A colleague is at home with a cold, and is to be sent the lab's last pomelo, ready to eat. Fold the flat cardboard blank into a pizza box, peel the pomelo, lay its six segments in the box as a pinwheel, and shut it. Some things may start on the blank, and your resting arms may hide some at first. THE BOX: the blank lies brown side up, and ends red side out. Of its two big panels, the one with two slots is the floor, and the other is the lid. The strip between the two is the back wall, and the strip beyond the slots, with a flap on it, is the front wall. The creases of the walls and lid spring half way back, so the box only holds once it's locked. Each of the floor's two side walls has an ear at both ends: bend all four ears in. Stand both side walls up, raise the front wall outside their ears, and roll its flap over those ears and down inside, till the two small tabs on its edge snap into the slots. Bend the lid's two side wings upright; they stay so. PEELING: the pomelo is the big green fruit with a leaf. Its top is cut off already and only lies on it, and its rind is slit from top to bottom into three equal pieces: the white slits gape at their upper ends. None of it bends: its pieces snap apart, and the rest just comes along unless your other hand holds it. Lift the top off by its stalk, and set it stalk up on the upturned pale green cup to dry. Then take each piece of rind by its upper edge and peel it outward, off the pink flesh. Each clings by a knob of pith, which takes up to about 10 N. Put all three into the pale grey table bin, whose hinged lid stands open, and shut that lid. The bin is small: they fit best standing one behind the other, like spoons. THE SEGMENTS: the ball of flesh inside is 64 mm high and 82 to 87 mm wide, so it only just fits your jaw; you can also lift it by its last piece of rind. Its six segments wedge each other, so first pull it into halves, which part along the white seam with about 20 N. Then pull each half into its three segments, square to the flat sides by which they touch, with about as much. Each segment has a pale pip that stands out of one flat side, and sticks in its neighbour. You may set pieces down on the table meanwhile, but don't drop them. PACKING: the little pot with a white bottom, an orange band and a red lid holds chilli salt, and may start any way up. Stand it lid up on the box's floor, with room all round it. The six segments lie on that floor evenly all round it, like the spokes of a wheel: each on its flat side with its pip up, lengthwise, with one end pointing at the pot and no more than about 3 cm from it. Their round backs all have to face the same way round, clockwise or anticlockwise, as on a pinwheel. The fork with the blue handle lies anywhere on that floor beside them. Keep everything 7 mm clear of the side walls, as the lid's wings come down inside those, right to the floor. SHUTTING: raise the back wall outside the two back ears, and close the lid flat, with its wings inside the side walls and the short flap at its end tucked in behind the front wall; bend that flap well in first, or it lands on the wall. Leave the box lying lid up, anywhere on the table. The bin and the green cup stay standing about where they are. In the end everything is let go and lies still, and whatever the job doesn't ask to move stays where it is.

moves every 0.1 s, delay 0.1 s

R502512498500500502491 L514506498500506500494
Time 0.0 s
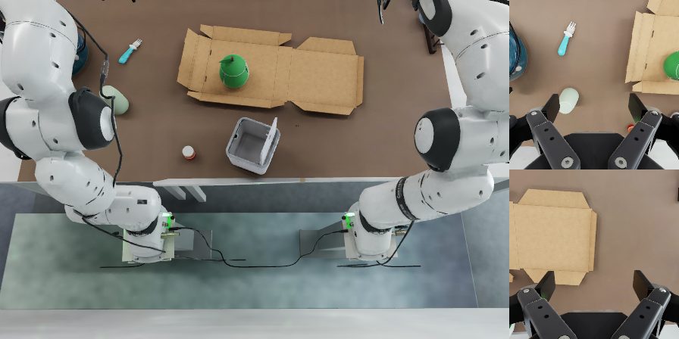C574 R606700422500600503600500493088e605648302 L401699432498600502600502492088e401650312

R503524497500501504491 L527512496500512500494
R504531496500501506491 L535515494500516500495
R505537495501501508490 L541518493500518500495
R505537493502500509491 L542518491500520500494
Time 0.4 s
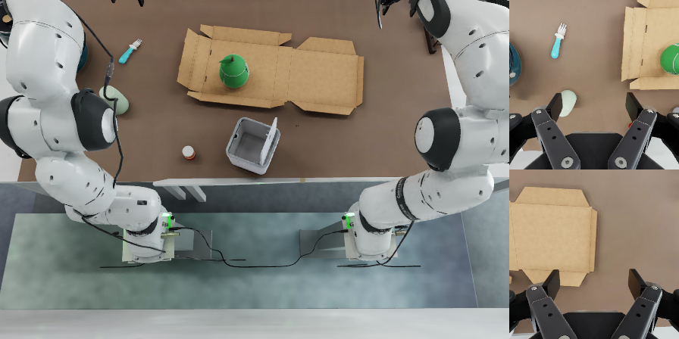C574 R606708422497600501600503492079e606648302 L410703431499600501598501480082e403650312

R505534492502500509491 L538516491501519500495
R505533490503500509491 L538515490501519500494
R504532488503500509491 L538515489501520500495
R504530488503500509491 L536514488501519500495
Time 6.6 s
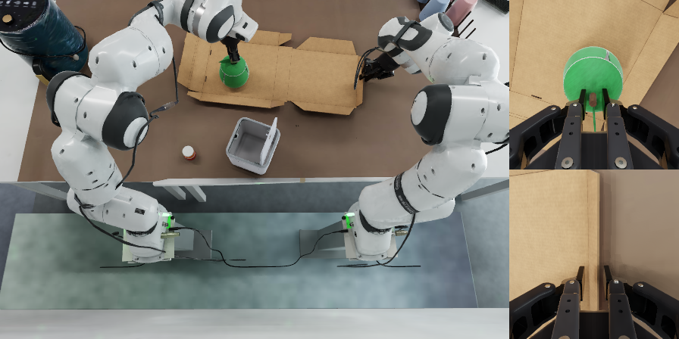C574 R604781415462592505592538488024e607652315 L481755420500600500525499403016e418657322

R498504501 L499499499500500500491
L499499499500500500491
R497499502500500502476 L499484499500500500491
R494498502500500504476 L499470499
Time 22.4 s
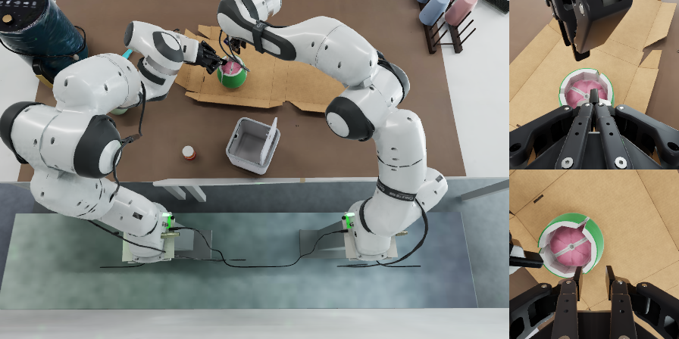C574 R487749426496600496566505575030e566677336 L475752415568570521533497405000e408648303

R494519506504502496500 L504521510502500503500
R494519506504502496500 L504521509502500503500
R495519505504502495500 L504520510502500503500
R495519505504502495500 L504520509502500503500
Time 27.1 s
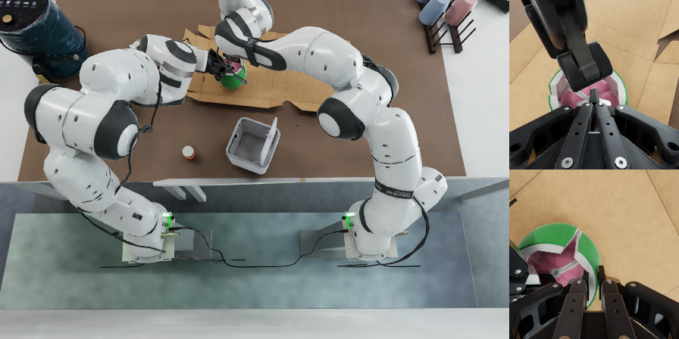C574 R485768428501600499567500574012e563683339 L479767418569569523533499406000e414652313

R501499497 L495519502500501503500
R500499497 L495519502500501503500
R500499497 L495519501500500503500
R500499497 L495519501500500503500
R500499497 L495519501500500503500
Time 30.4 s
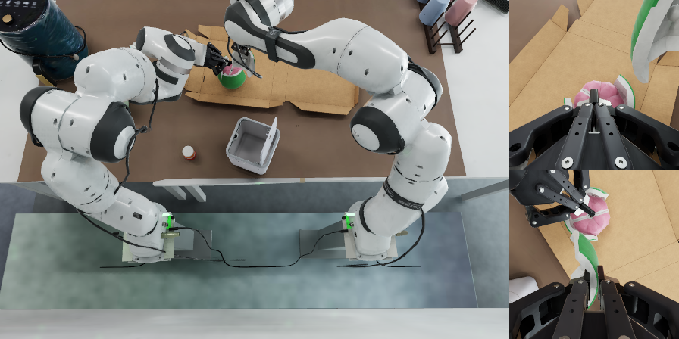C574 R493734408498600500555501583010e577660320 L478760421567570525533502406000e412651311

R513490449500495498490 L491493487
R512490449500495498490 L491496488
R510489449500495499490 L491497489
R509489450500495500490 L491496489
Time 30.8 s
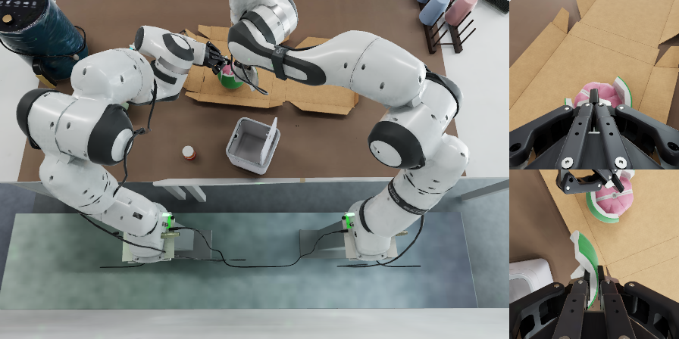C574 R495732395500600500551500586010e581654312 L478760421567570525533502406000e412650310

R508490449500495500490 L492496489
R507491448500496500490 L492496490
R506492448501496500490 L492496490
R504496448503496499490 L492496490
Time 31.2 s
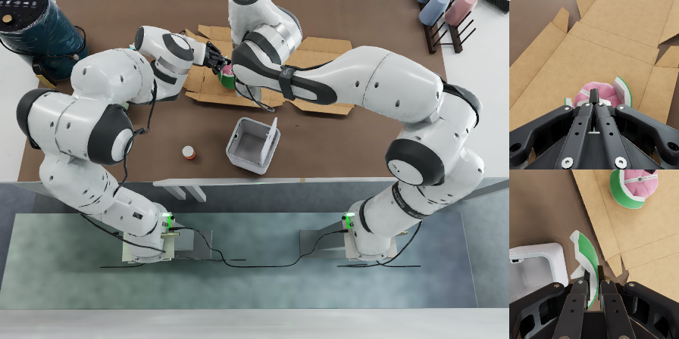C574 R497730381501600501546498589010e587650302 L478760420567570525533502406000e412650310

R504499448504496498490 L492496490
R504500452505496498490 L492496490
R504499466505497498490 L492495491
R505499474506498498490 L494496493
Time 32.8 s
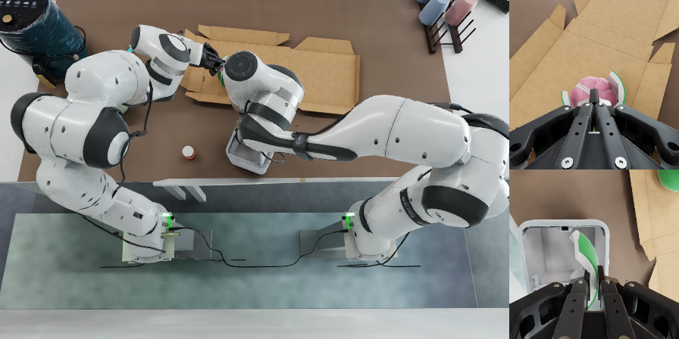C574 R497734351505599512536487592010e597646284 L475759418567571522532500405000e410649308

R501492503
R501492503
R501492503
R501492503
R501492503
R501493503
R500494502
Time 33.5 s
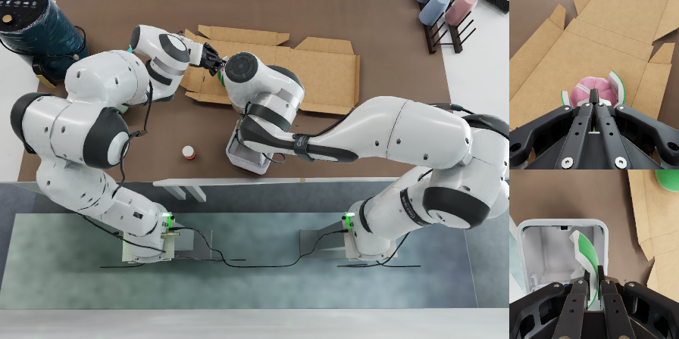C574 R497733351505599513536486592010e597646284 L475759418567571522532500405000e410649308

R500496501
R500497500
hold
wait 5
R502509499
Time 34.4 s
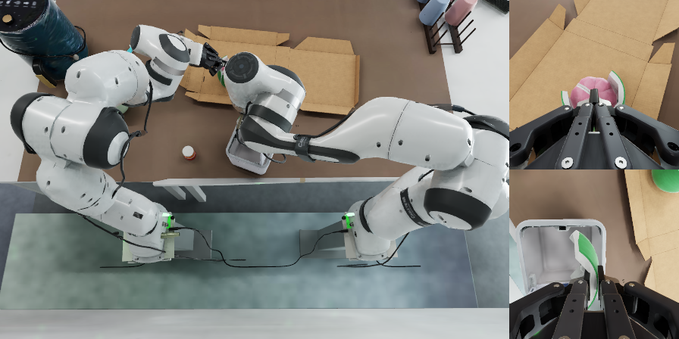C574 R497732351505599515536485592010e597646284 L475759418567571522532500405000e410649308

R505521498
R506532497
R506540498
R504543499 L493489502500507500500
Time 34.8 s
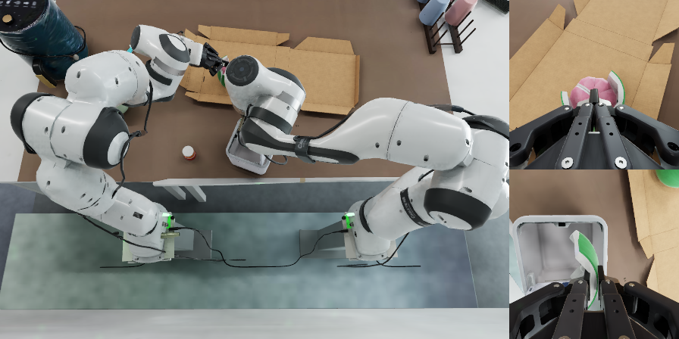C574 R499736351507599514537485592010e597646284 L475759418567571522532500405000e410649308

R502544500 L486478504500514500500
R500545500 L484473508500519499500
R498545501 L482471514500520498500
R497545501 L497491515501515499500
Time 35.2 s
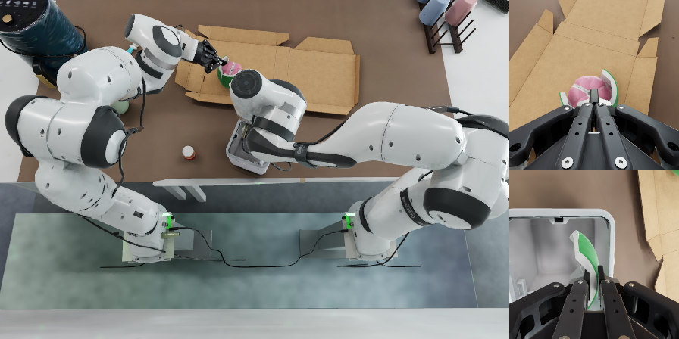C574 R501748350507599515536484592010e596646284 L472752416569571510515498401000e408649308

R497544502 L512512516502510499500
R496539502 L524531515502506500500
R497534502 L530541514502505500500
R496530502 L524533517502503499500
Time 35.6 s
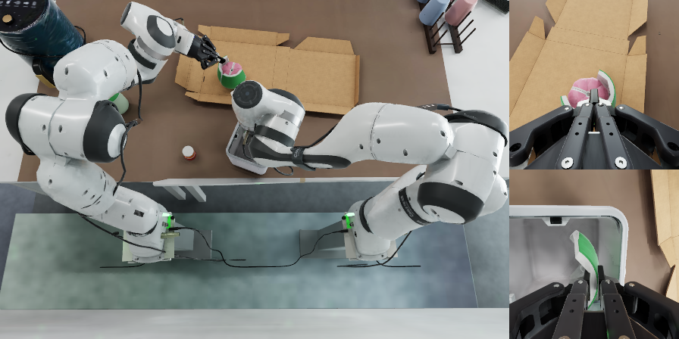C574 R501758349507599515536484592010e594646287 L474755416569572503508497400000e409650311

R497528502 L517521519503501498500
R497522502 L510510519504500497500
R497517503 L506503518504499497500
R496512503 L506501517504499497500
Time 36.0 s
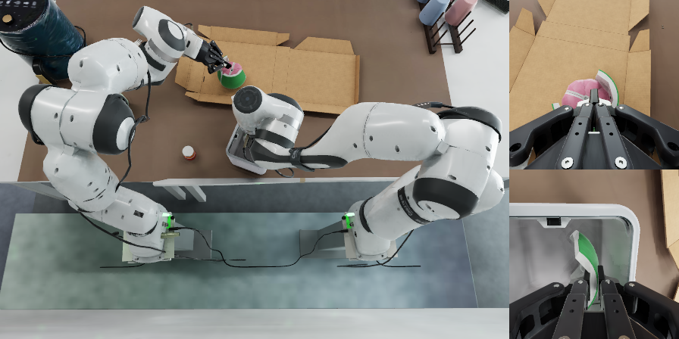C574 R501762349507599515536484592010e593647288 L477760416569573501506496400000e411652315

R496510503 L505502516504499497500
R496509503500500501514 L505502516504499497500
R496509503500500501512 L505503515504499497500
R496509503500500501512 L505503515504499497500
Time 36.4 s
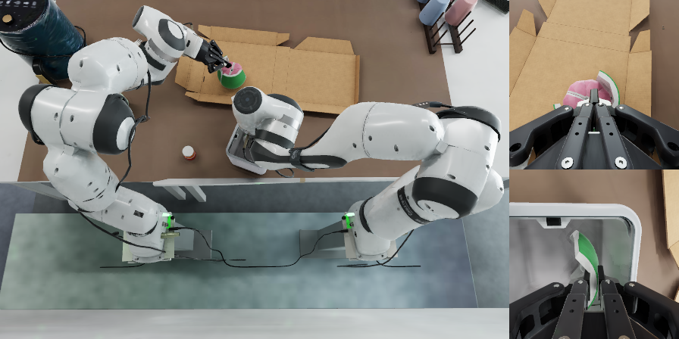C574 R501763349507599515536484592014e593647289 L478760417569573502506497400000e411652315

R496509503 L505503515504499497500
R497509503 L505503515504499497500
R497509503 L505503515504499497500
R497509503 L504504513503500498500
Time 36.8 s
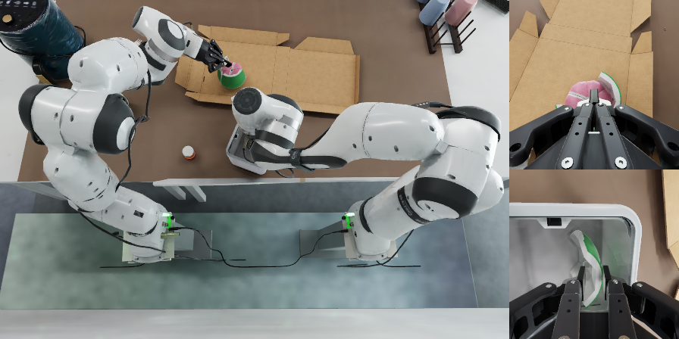C574 R501763349507599515536483592023e592647289 L478759418570572503507498400000e411652315

R497509503 L504504510
R497509503 L503503507
R497509503 L502501504
R498508503 L501500503
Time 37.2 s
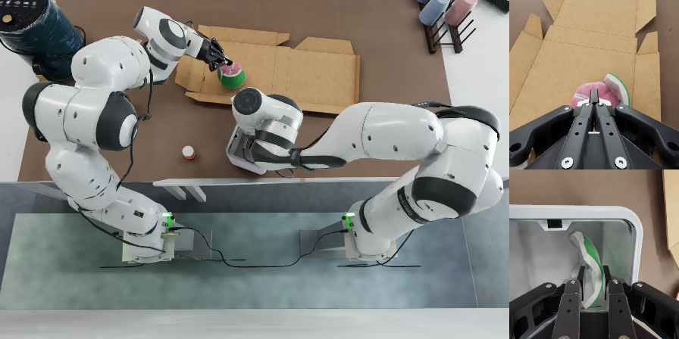C574 R501763349506599515536484592023e592647289 L478760420570571504507499400000e412653317

R499505503 L501499502
R500502502 L501499502
R499485502 L501499502
R499470501
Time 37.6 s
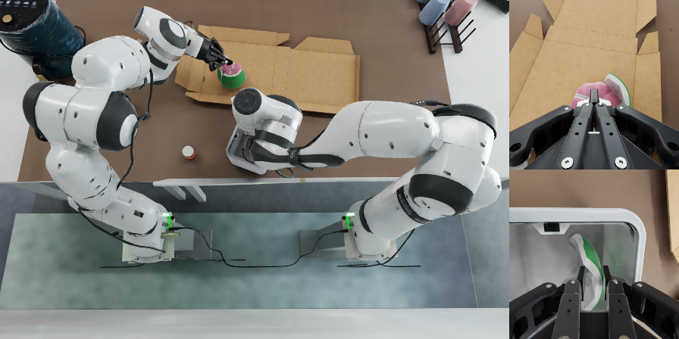C574 R501765350506599515536484592023e592647290 L479760420570571504507499400000e412653317

R499455501
R501457499
R503451498499501500500
R504450496
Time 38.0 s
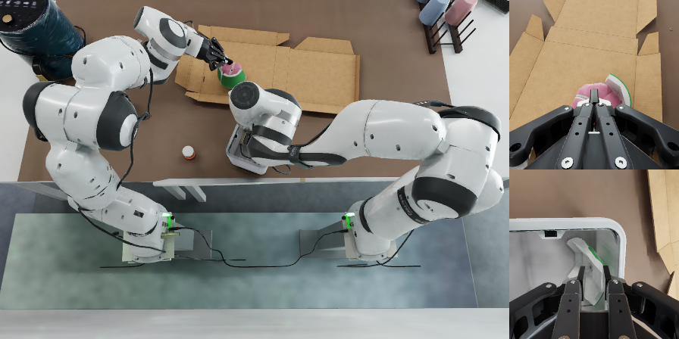C574 R499755352506598517537482591023e593647288 L479760420571571505507500400000e412653317

R503446495496501501500
R503456494496500501500
R504466502495507502500
R506476510493514503500
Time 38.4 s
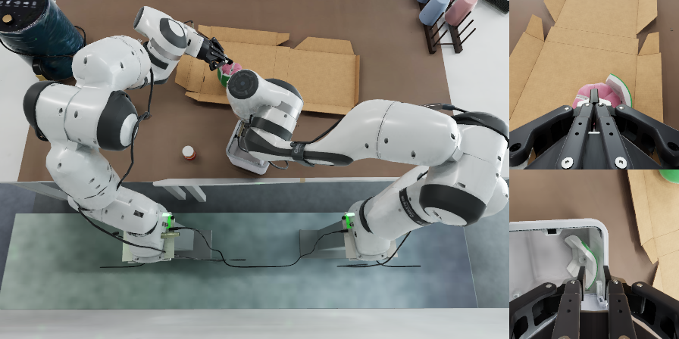C574 R499745353506598518540481590023e595646285 L479760421571571505507500400000e412653317

R507484517492521504500
R506488521491524505500
R502491522491526505500
R499493522490526505500
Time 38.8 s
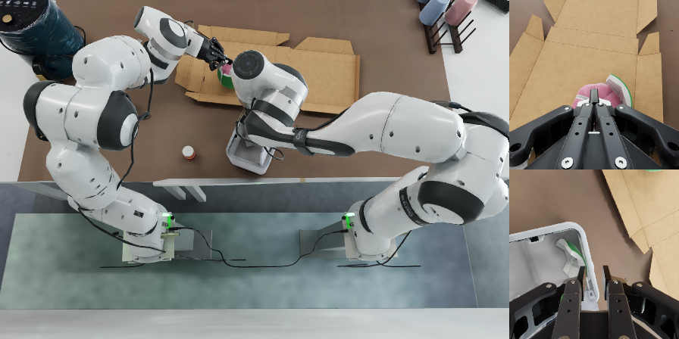C574 R502740359506599514558485580023e596646286 L479760421571571505507500400000e412653317

R497495522490526505506
R495495522490526505506
R493495521491527505507
R491494521492527505500
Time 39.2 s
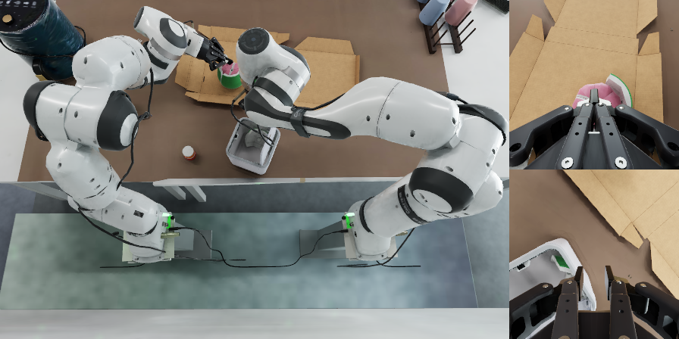C574 R503739368504600508578492562028e593647291 L479760421571571505507500400000e412653317

R489494520492527505500
R487495520493526504500
R485495520493526504500
R482496520494527503500
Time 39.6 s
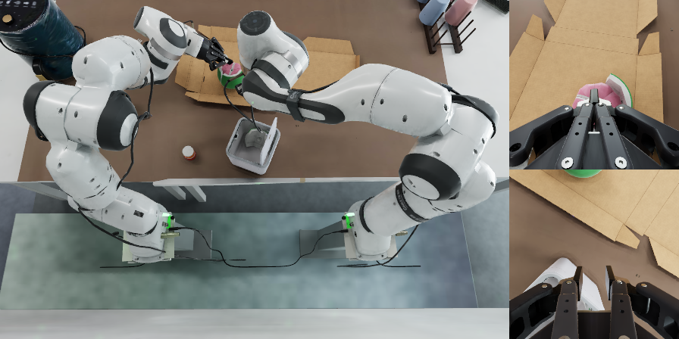C574 R501739376502600505592496538029e590648297 L479760421571571505507500400000e412653317

R480496520494527503500
R479497521495527502500
R480497522495526502500
R480497523496526501500
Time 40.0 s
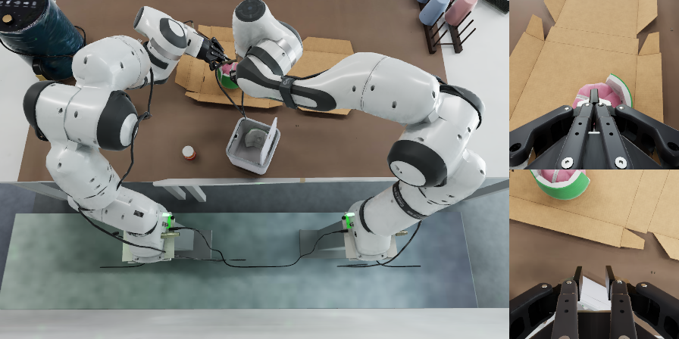C574 R496740384500600503600500507029e586651304 L479760421571571505507500400000e412653317

R481497524496526501500
R481497525497526500500
R482496526497526499500
R481496526498526499500
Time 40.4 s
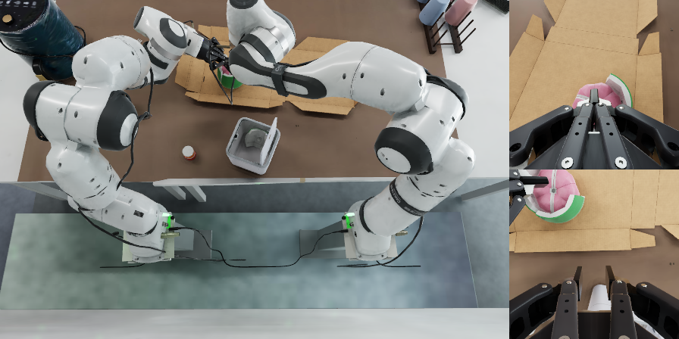C574 R492740391499600501598501478029e581654311 L479760421571571505507500400000e412653317

R481497525498525499500
R480497525498525499500
R480498524498525499500
R480497524498525499500
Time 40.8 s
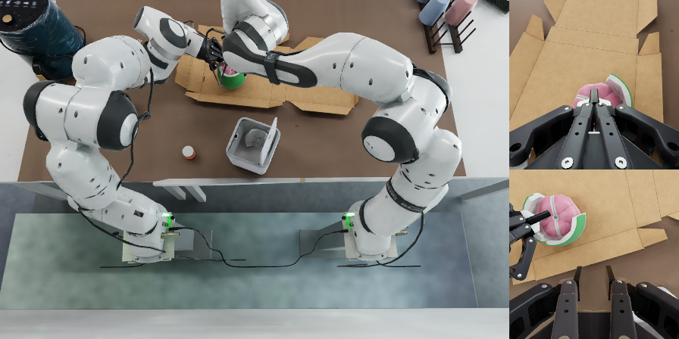C574 R488740398499600501589501455029e577658317 L479760421571571505507500400000e412653317

R481500522499525498500
R482502520499525498500
R483505516499525498500
R485508513499525498500
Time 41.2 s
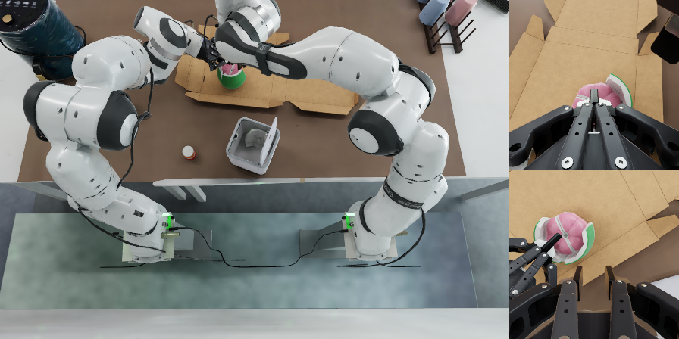C574 R484742406499600500570501429029e572664323 L479760421571571505507500400000e412653317

R488512509499525499500
R490515506499525499500
R492516503499524499500
R492515501500521500500
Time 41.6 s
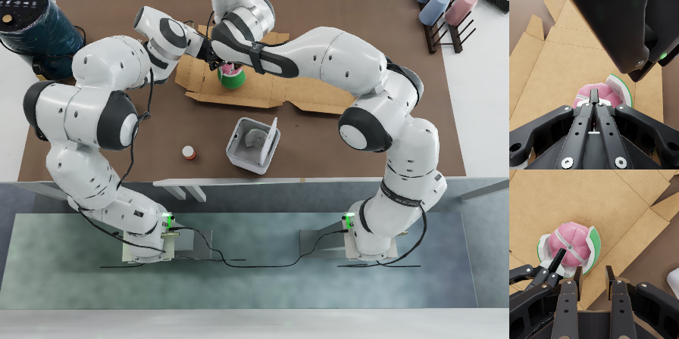C574 R483748409501600500548499412029e569667326 L479760421571571505507500400000e412653317

R491513499500517500500
R492507498500511501500
R493505496500509501500
R494504496500508501500
